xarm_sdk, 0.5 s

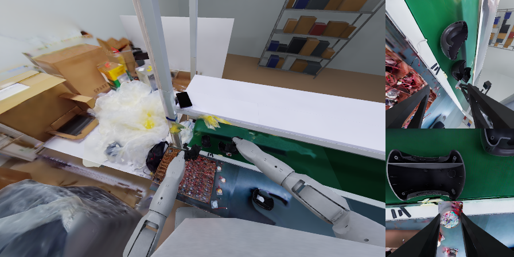R 559 -257 91, 11 -6 -99, -37 -93 1, 34. L 550 6 141, 51 -59 -63, 50 -39 77, 63. Base. Camera 161 60 959, 60 0 -80, 0 -100 0
right.set_servo_cartesian([558.9, -256.8, 90.9, 179.4, -7.1, -21.4])
right.set_gripper_position(321)
left.set_servo_cartesian([550.2, 6.5, 141.2, 129.2, 5.6, 45.1])
left.set_gripper_position(596)
base.move(0.0, 0.0, 0.0)

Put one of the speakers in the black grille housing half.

right.set_servo_cartesian([597.3, -247.5, 92.9, 179.5, -7.4, -21.5])
right.set_gripper_position(262)
left.set_gripper_position(607)
base.move(-0.1, 0.0, 0.0)
